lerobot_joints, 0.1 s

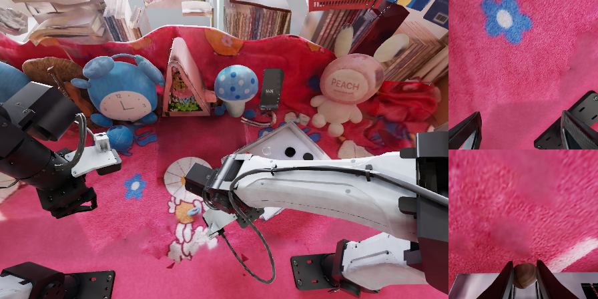R joints 60 101 58 -56 14 -60, 163 -109 15, 13 -24 -96, 86 51 -1, 21. L joints -19 73 62 -80 0 36, 182 247 134, -2 0 -100, -82 -57 1, 69. Camera 35 -26 547, 50 -7 -86, -7 -100 4
{"right_j1.pos": 59.7, "right_j2.pos": 100.9, "right_j3.pos": 58.1, "right_j4.pos": -55.8, "right_j5.pos": 13.9, "right_j6.pos": -59.7, "right_grip.pos": 21, "left_j1.pos": -18.6, "left_j2.pos": 73.1, "left_j3.pos": 61.8, "left_j4.pos": -79.6, "left_j5.pos": 0.3, "left_j6.pos": 36.3, "left_grip.pos": 71}

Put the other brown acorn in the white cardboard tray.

{"right_j1.pos": 59.6, "right_j2.pos": 100.5, "right_j3.pos": 58.6, "right_j4.pos": -56.4, "right_j5.pos": 13.9, "right_j6.pos": -59.8, "right_grip.pos": 0, "left_j1.pos": -18.6, "left_j2.pos": 73.1, "left_j3.pos": 61.8, "left_j4.pos": -79.6, "left_j5.pos": 0.3, "left_j6.pos": 36.3, "left_grip.pos": 71}
